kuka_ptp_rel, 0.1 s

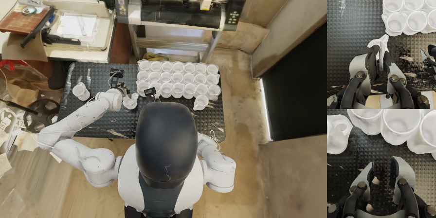R joints -56 -84 34 -104 -84 38 76, 425 70 150, 64 25 -73, 37 -93 0, 25. L joints 30 -26 -48 -132 29 52 -81, 429 230 329, 63 -5 -77, -7 -100 0, 5. Camera 30 0 1220, 30 0 -95, 4 -100 1

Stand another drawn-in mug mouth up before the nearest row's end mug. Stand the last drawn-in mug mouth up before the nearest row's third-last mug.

R: PTP_REL {A1 -0.12, A2 -0.06, A3 -0.03, A4 0.09, A5 -0.36, A6 0.35, A7 0.06}
R: GRIP(40.3)
L: PTP_REL {A1 2.21, A2 1.30, A3 -1.57, A4 0.51, A5 -1.41, A6 0.77, A7 3.07}
L: GRIP(0.0)
